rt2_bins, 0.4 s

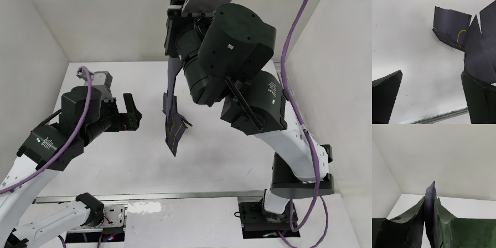R 265 8 611, 97 23 13, 25 -95 -17, 11. L 249 168 309, 81 -27 -51, -16 -96 25, 86. Camera -107 2 856, 50 -3 -87, -3 -100 1

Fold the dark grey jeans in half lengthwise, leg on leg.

0 128 128 128 128 128 128 255 128 128 128 128 128 128 2
